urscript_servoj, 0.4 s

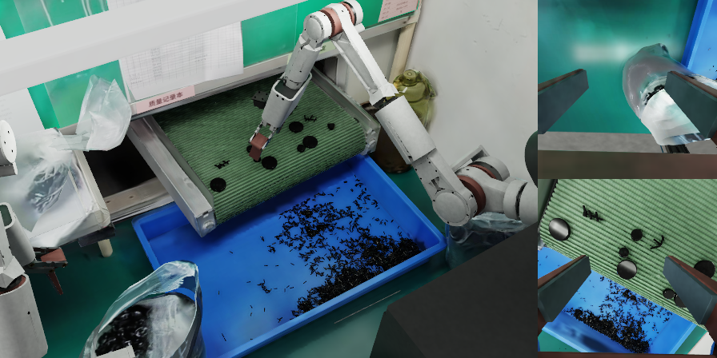R joints 152 -106 -89 -59 -3 105 -20, 652 -82 225, 26 16 -95, 53 -85 1, 78. L joints -128 -89 99 -113 -14 150 -20, 473 407 293, 0 -2 -100, 2 -100 2, 78. Camera -44 300 1014, 58 -33 -75, -49 -87 0
servoj([2.6561, -1.8583, -1.5512, -1.0213, -0.0593, 1.8243, -0.3495]) # right
rq_move(1) # right
servoj([-2.2352, -1.5564, 1.7342, -1.9786, -0.2513, 2.6147, -0.3562]) # left
rq_move(0) # left

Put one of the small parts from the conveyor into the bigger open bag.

servoj([2.6558, -1.8598, -1.5525, -0.9785, -0.0602, 1.7846, -0.3435]) # right
rq_move(161) # right
